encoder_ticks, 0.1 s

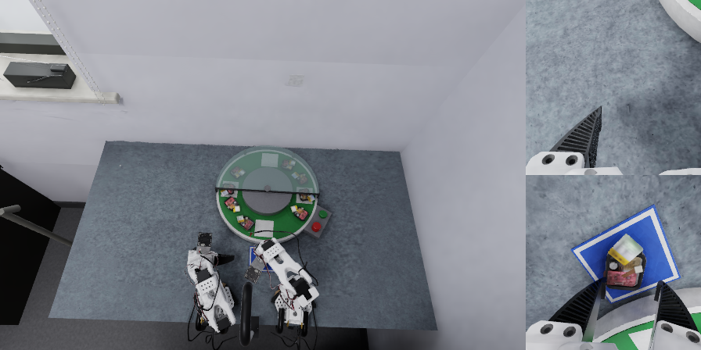R joints -42 -21 47 63 28, 120 -25 33, 4 -1 -100, 49 87 1, 46. L joints -33 -104 89 67 -116, 126 173 40, 56 28 -78, 9 -96 -28, 113. Camera -82 -7 974, 46 0 -89, 4 -100 2
1570,1808,2580,2770,2362,46,1668,860,3064,2806,730,113

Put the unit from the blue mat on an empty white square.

1578,1782,2632,2758,2376,63,1668,860,3064,2806,730,113
